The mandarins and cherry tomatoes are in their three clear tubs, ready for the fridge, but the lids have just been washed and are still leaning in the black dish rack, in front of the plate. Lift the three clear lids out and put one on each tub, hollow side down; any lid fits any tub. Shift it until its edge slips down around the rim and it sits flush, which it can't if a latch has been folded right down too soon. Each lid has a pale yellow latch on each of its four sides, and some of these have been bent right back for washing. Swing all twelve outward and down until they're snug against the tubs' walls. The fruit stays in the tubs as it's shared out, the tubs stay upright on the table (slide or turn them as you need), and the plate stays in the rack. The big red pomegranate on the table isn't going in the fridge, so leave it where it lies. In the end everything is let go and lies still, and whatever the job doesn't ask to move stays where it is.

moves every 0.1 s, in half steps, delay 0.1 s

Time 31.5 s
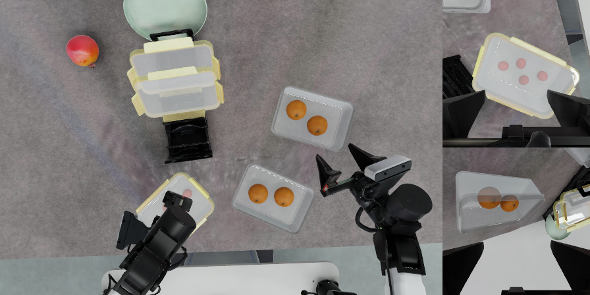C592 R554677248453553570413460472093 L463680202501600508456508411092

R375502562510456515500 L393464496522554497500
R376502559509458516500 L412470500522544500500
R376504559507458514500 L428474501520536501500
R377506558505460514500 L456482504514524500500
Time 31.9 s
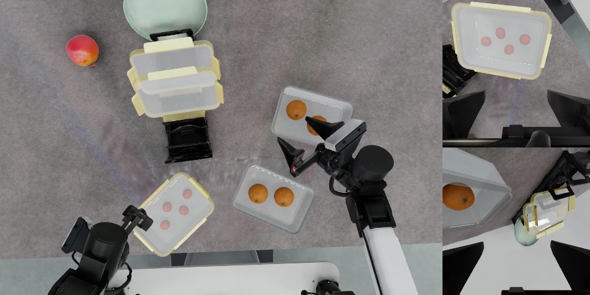C592 R534678259434546559425456450093 L444675200504599517436515424092

R378506555505462514500 L476486507512518499500
R386512550504466512500 L496492508508510497500
R394518544501468512500 L503494508507506495500
R415528535500476510500 L508494509507502495500
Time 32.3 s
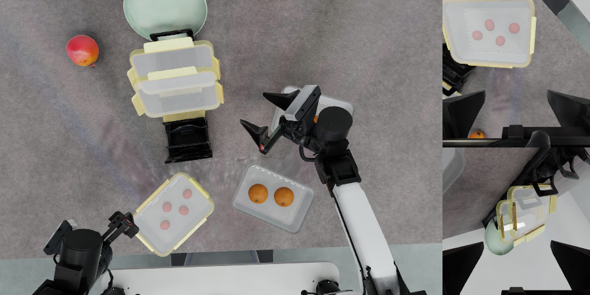C592 R509679271417537542444453432093 L438673200504598520430517431092

R431536526497484507500 L510494510507502495500
R450538520498492504500 L510494510507502495500
R463536513 L508496512504500495500
R478530508 L508494512504500495500
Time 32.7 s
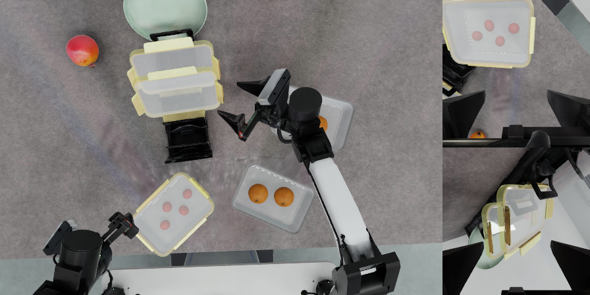C592 R499684275414535536450451428093 L438673200504598520429517431092

R487524506 L510494510507502495500
R493514505 L510494510507502495500
R497510502 L510494510507502495500
R498508501 L510494510507502495500
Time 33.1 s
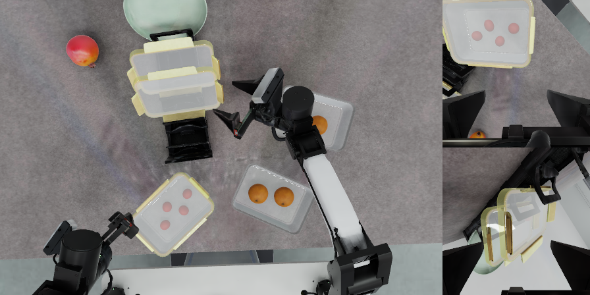C592 R497687276413535536451451428093 L438673200504598520430517431092

R498508501 L510494510504502495500
R497510499 L510494510507502495500
R499510498 L510494510507500495500
R500512500 L510494510507500495500
R500512500 L508494512504500495500
R499512498 L508494512504500495500
R499510498 L508494512507500495500
R500512500 L510494510507500495500
R499512498 L510494510507500495500
